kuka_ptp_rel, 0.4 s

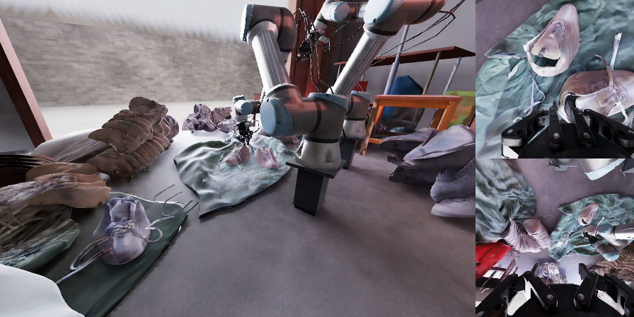R joints 46 -126 110 -94 -70 -40, 377 -323 614, 47 3 -88, -1 100 3, 87. L joints 56 -48 106 -150 -100 -21, 549 10 94, -7 -16 -98, 21 96 -17, 27. Camera -170 880 449, 63 -68 -38, -74 -67 -1

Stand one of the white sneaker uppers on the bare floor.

L: PTP_REL {A1 -0.07, A2 0.57, A3 -0.03, A4 -0.56, A5 0.00, A6 -0.07}
L: GRIP(27.4)
